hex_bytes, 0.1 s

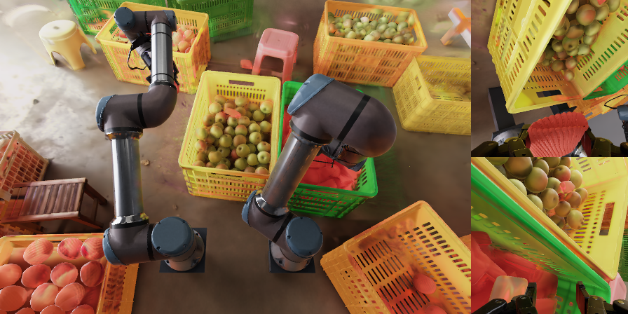R 306 947 799, -27 70 66, -25 -71 66, 48. L -261 807 815, 55 49 -67, 82 -44 36, 61. Camera 1305, 1 86 51, 100 -2 0

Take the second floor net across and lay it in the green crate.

8B88727D17F883B7D97398008008008008008007FD
